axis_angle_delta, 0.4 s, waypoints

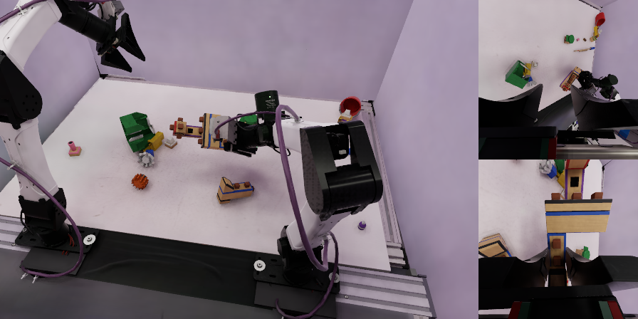R 300 -98 127, 30 79 -54, 81 9 58, 31. L 396 189 311, 48 -56 -68, -8 -80 60, 62. Camera -346 -219 727, 70 11 -71, 15 -99 0

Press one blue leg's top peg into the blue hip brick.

right position: -0.5 2.4 2.3; rotation: 0.91 -0.11 0.39 10.8; gripper: 2.0
left position: -0.1 -0.6 2.8; rotation: 0.23 -0.87 -0.44 23.5; gripper: 6.2
